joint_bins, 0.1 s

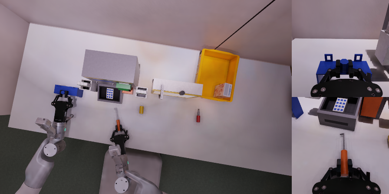R joints 30 15 -73 -99 53 17 -58, 467 76 15, 87 28 -40, 30 -95 0, 14. L joints -12 47 30 -86 -48 -12 18, 604 347 82, 100 1 0, 1 -100 1, 16. Camera 605 -44 812, 5 1 -100, 14 -99 0

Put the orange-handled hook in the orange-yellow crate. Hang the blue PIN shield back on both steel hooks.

129 129 129 124 130 132 126 15 131 131 127 122 127 129 130 19
